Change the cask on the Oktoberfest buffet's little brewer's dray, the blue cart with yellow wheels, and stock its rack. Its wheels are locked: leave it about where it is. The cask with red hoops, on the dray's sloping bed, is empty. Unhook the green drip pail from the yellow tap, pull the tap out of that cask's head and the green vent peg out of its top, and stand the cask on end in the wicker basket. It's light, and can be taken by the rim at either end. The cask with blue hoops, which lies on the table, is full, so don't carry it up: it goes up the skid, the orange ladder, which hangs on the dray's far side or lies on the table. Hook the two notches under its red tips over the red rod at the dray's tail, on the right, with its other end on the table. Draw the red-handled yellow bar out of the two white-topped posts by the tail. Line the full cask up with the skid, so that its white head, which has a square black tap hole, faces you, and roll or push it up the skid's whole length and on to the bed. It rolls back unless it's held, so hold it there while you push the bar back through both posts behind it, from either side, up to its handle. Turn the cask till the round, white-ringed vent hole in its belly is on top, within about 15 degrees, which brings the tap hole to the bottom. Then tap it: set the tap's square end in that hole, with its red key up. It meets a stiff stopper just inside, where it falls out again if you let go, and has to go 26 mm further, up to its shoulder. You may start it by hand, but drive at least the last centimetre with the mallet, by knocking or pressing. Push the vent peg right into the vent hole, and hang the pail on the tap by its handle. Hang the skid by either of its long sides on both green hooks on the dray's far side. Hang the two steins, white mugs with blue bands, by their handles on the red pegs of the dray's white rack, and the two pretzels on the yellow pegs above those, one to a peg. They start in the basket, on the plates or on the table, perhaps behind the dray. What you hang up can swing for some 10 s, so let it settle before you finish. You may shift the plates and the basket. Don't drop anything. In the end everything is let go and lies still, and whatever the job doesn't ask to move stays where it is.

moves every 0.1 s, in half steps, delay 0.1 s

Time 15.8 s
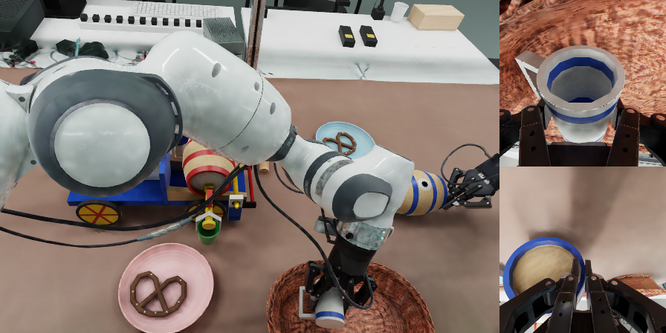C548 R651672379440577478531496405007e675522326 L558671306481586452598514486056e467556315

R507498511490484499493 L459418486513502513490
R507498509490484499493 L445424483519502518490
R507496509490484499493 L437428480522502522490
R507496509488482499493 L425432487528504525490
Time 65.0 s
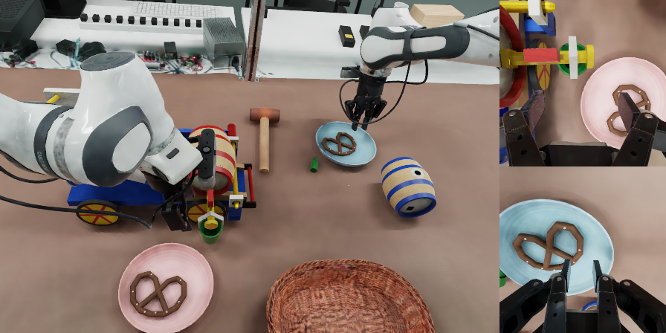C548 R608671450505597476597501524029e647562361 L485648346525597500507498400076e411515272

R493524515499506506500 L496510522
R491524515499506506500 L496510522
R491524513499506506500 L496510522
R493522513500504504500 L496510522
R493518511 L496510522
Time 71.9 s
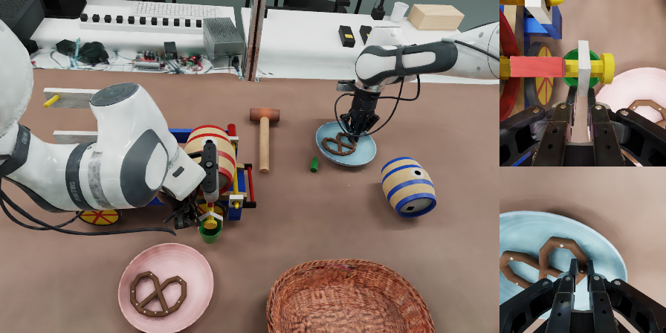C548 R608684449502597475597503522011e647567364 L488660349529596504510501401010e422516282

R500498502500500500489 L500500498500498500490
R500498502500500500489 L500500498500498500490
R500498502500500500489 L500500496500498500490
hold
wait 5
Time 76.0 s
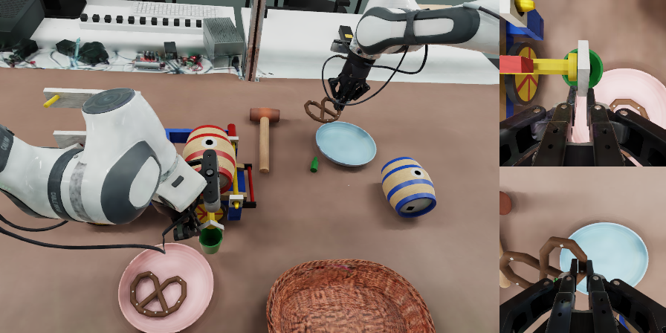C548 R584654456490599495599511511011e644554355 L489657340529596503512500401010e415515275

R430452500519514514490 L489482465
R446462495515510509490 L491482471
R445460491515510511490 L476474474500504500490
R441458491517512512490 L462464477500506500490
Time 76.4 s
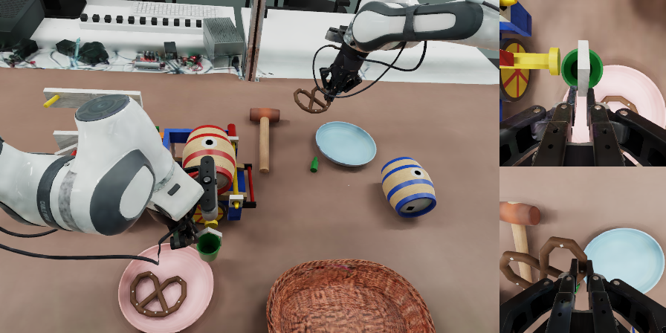C548 R576648457485599502599515507011e642552352 L488656336529596503512500401010e412515272

R431452490521514514490 L448458475498506502490
R447464485517512512490 L454460480
R444462479517512512490 L443452489496508502490
R442462475519514514490 L430446496492512503490
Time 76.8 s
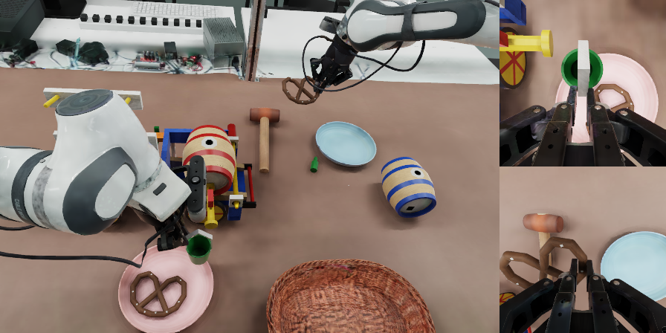C548 R564641457478597513598522502011e640548348 L481652333528596500509497400010e404515264

R434456474521514516490 L417440503490514503490
R452466474517510512490 L431448506492512501490
R453466468517512512490 L429446508494514501490e460518434
R451466466519514512490 L425446507492518503490e467518439
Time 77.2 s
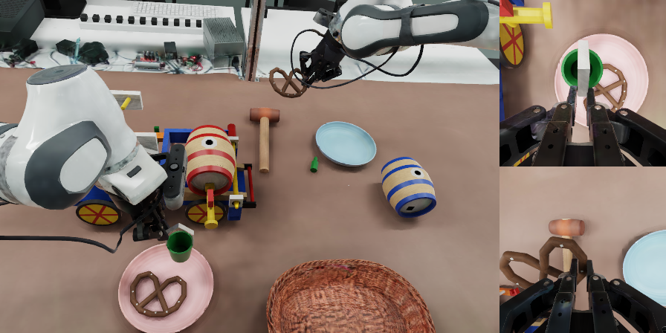C548 R554635454472593522596529498011e638545344 L471646333527596494505492400010e398517256

R443462461521516514490 L415442508490520505490
R459470464517512510490 L433450512494516503490
R460470458517510510490 L429448514494516503490
R458468456519512510490 L423448511492518503490
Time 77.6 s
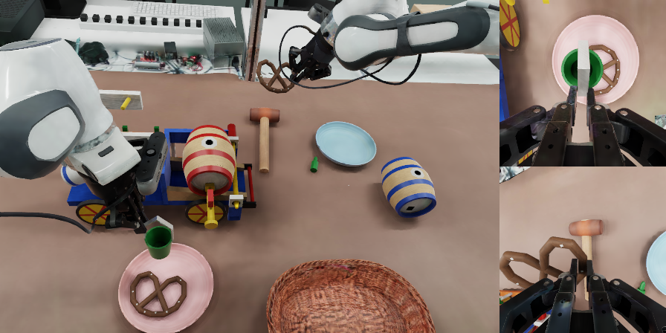C548 R544631450467589531593537494011e636542339 L461641333524596487500487401010e395519251

R450466449523514512490 L409446510490520505490
R462474454519510510490 L425452511492516503490
R461474446517510512490 L421456511492514503490
R459472444517510514490 L413460506491516505490
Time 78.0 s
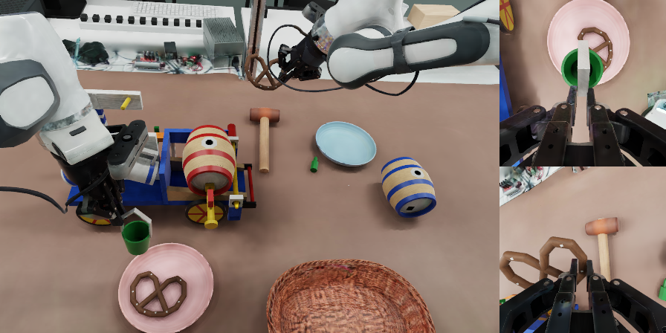C548 R536627445464584540590543491011e633540334 L453636334522596481495482402010e394520248

R453466440519512516490 L399460503490520505490
R465472447515508511490 L417464505492516503490
R463472440515508511490 L413470502492516503490
R461468438515508513490 L406476500491516505490
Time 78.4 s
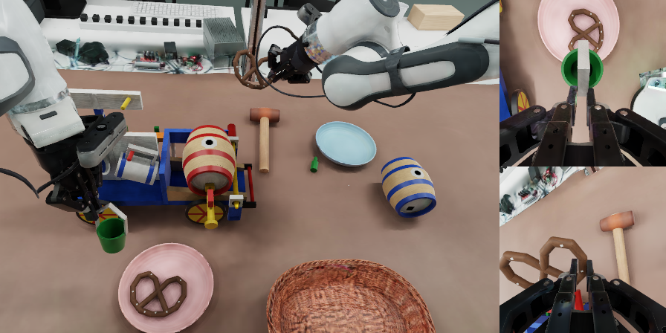C548 R528623438460579548586550488011e629539328 L442633334520595475489477403010e394520247

R456462432517510516490 L394478495489518507490
R465472441513506513490 L412480498491514505490
R464470435513504513490 L410486498494512503490
R464468433513504515490 L402492497493514505490
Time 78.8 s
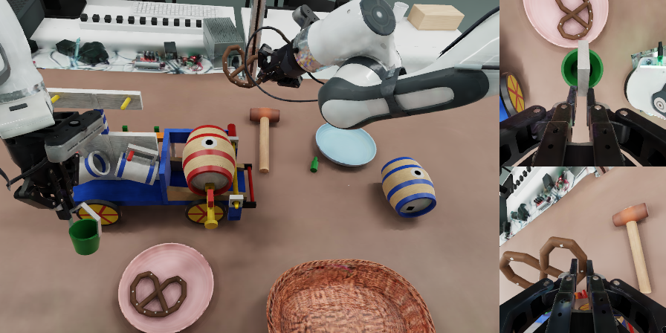C548 R520619431458572555581557486011e625538319 L431633332517594470484473405010e394520246

R458464426515506517490 L390498494491514505490
R467474437511502513490 L410496496494512503490
R464476433511502513490 L405496502494508503490
R460476434511502513490 L399498507496508504490
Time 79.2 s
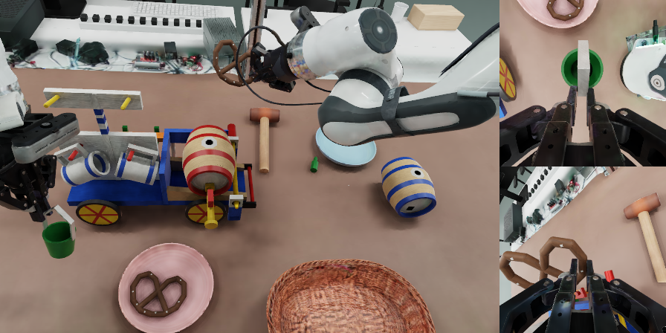C548 R515613422455566560575564485011e622537310 L421634331515593468481471406010e394521245

R454470430513504517490 L387498510496508504490
R461480442511502513490 L405498510494506503490
R457480438511500513490 L402496515496504504490
R458478436513502513490 L398496523498502504490
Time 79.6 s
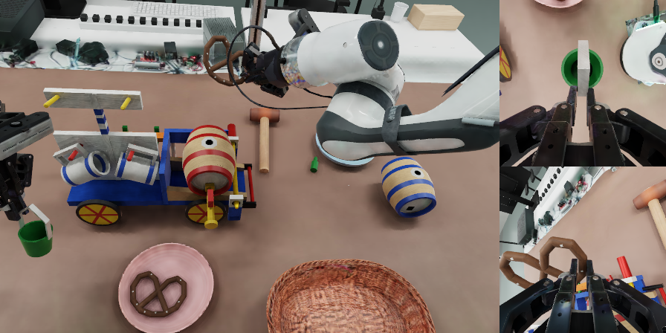C548 R509607412453560564569571484011e619537299 L408635332516593468480472406010e394520246

R456470430513502517490 L387498528500500504490
R463478440511500513490 L404498524
R460480434509500515490 L404504536502498502490
R458482432509502515490 L406508546506496501490
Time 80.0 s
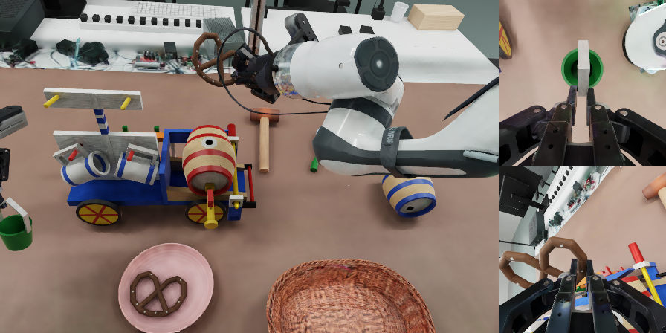C548 R504603404451556567564575484011e617539290 L399635335518594470482473405010e394520248

R452476425509502517490 L399514557510492501490
R461484440509500513490 L412510544506496503490
R458488436509500513490 L429522552508492501490
R456492434509502515490 L448532564510490499490
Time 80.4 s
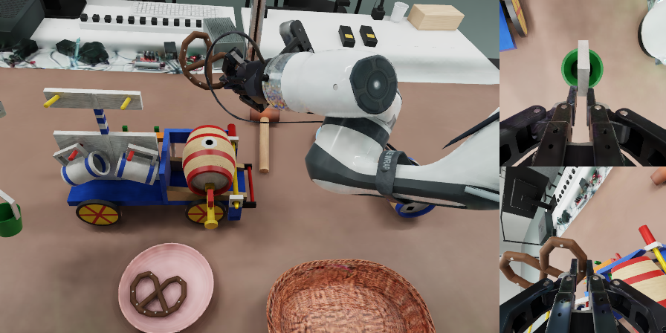C548 R498600394449551569558580484011e615542281 L390637342521595477487479403010e394518253

R448490425509502517490 L459542577514486497490
R457492440509500513490 L467534559508490497490
R452498435509500513490 L481538561508490497490
R447502437507500515490 L496540568508490497490
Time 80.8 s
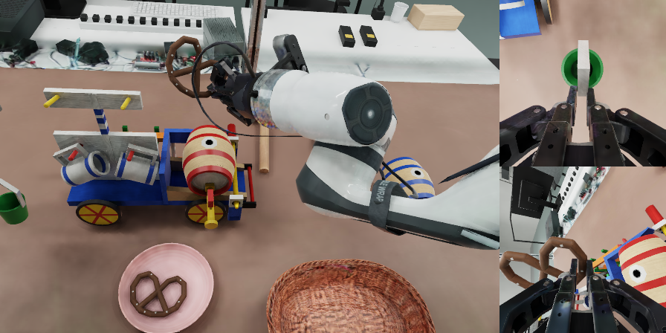C548 R493599384447548570552584482011e613547273 L388643351525596486494487401010e395517261

R438502430507502515490 L505548579512488497490
R447502443507500511490 L499538560508492499490
R445510441507500511490 L499544556508492499490
R443518441507500511490 L501546558510490497490
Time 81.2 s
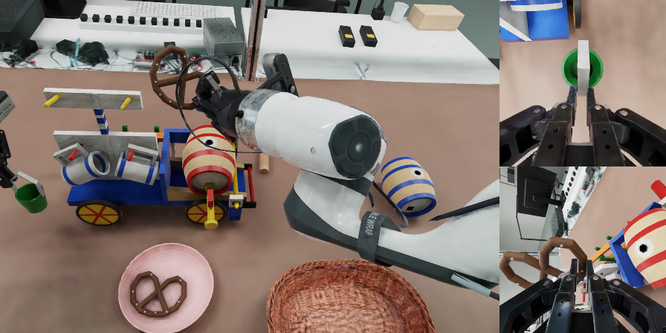C548 R486600375445544571545587481011e611553267 L391649360528596494502494400010e397516270

R438524434505502512490 L504550567512490497490
R448518449507500509490 L498542550508494499490
R447522445507500509490 L489546535
R445526445505500510490 L484548527502500502490
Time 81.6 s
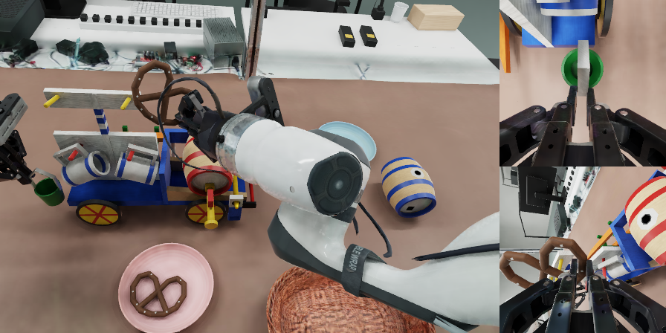C548 R479604366443542571540589479011e609560262 L395656367531595501508499400010e400516279

R439530438503500510490 L482550524
R450526449505500509490 L478540520
R449530461505500507490 L478536516501504506490
R452532476505500507490 L478530516501504506490
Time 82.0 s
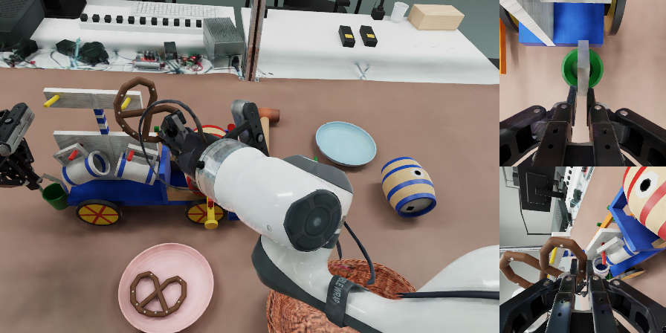C548 R472608359442540570535591477011e607567259 L395662368531595502509499400010e404517287

R453532484503500506490 L480526516
R455530490505500507490 L481524514
R462524497506498505490 L481516514
R471520507506498503490 L483514515502506502490
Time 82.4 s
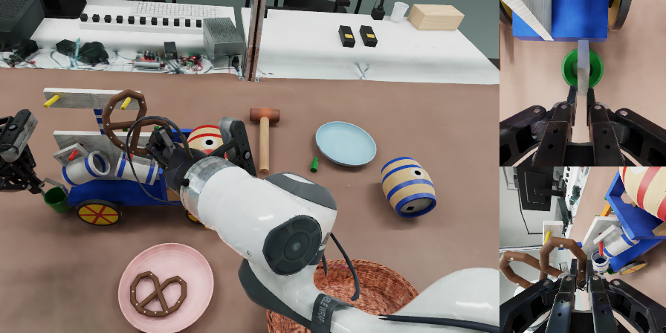C548 R467613356441539571532592476011e604573259 L394666368531595503510500400010e407518292

R478516516506498503490 L485510515
R484512521 L487508515
R484512519 L487508515
R484514517504496500490 L487508515
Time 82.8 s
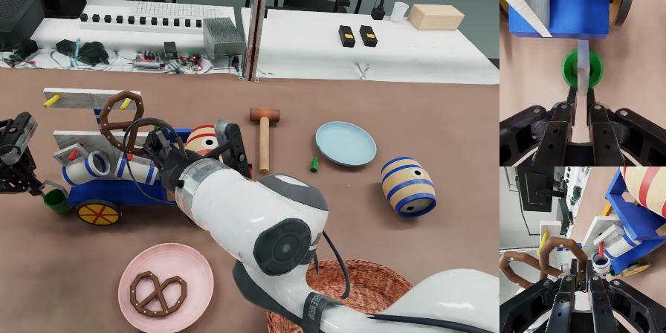C548 R467614359442538572531592476011e603575260 L394667368531595503510500400010e407518293

R485516515504494500490 L487510515
R483518511504494500490 L487508515
R484516505504494500490 L487506513500504504490
R484512501504494500490 L485504515
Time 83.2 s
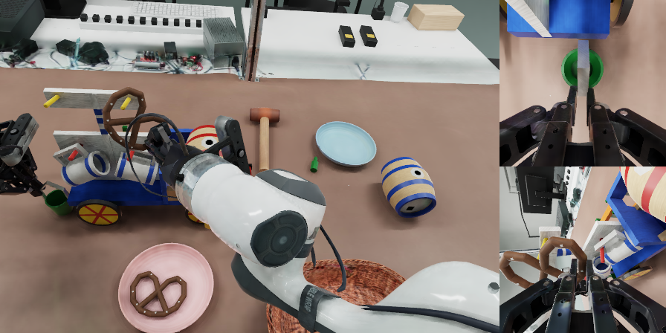C548 R467614361442538572531592476011e602575261 L394668368531595503510500400010e408519294

R484510497504494500490 L487502515
R484510495504494500490 L487502515
R484510495504494500490 L487502513
R486512497504494500490 L487500513
R486512497504494500490 L487500513
R486512497504494500490 L487500513
R486512497504494500490 L487500513
R486512497504494500490 L487500513
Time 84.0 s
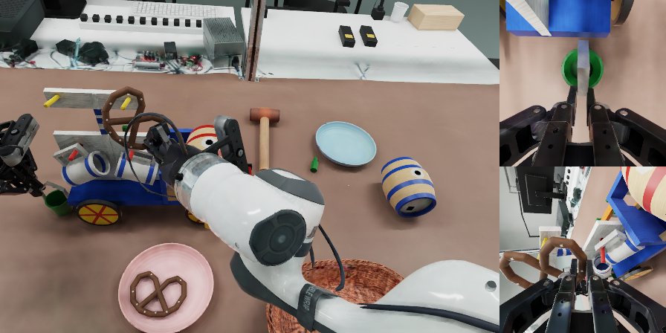C548 R466615361442538572531592476011e602576262 L394668369531595503509500400010e409519295

R488510499504494500490 L487502511
R492506501504496500490 L491502507
R494502501 L494502501
hold
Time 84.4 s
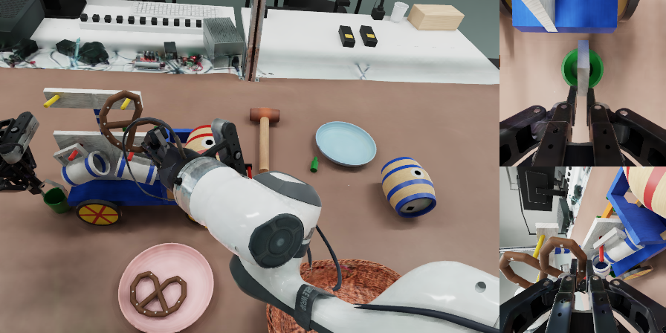C548 R465616361441537571531592478011e601577262 L393668370529596503509500400010e409519296

R498496498
R498496498
R500496498
hold
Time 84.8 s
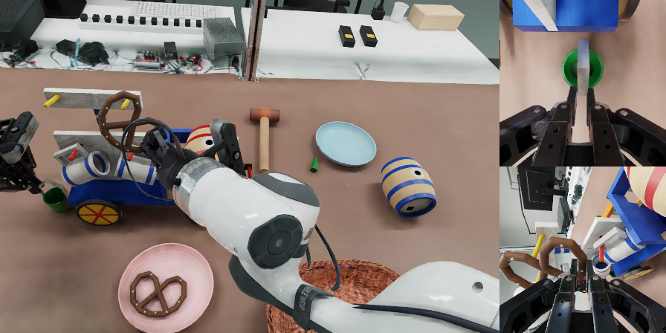C548 R465616361440537571531592478011e601578263 L393668370529596503508500400010e409519296

R497504510502500500490 L500500498500502498518
R496512520504502500490 L500500498500502498518
R495514530 L500500498500500498518
R493516536 L500500498500500498509
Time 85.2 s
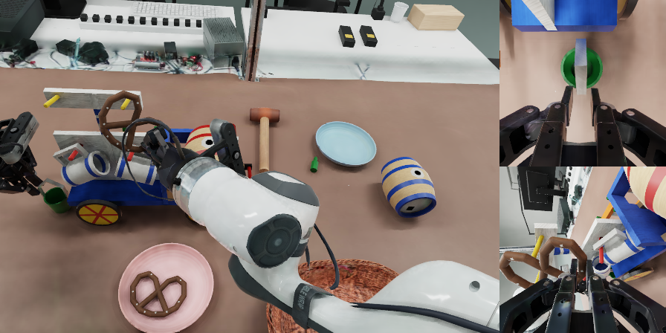C548 R465617363441537572532592479011e600579264 L392668370529596503507501400028e409519296

R493514537 L496482498
R493510536 L490462499
R493508532 L486444497
R494506526 L488432497
